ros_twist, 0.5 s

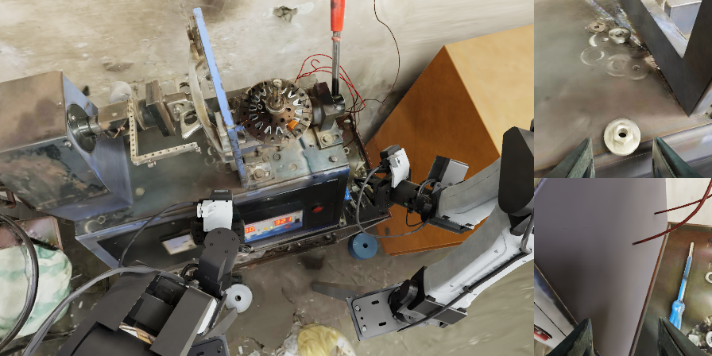R 283 -274 249, 67 44 -60, 35 -90 -27, 41. L 298 73 317, 86 -19 -47, -23 -97 -4, 38. Camera 122 17 1015, 28 -7 -96, -26 -97 0

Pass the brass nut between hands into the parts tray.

right_twist: {linear: {x: 0.000, y: 0.000, z: 0.000}, angular: {x: 0.00, y: 0.00, z: 0.00}}
right_gripper: {position: 0.042}
left_twist: {linear: {x: 0.009, y: -0.007, z: -0.014}, angular: {x: 0.01, y: -0.02, z: -0.01}}
left_gripper: {position: 0.039}
